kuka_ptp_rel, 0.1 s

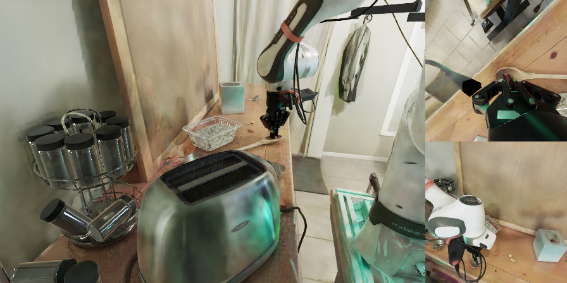R joints -13 3 -36 -142 1 144 -10, 309 -359 25, -2 1 -100, 63 78 -1, 9. Camera 262 518 405, 28 -86 -43, -95 -31 -2

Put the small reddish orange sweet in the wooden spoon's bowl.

PTP_REL {A1 -0.05, A2 0.04, A3 0.01, A4 0.10, A5 0.27, A6 -0.17, A7 -0.29}
GRIP(2.6)
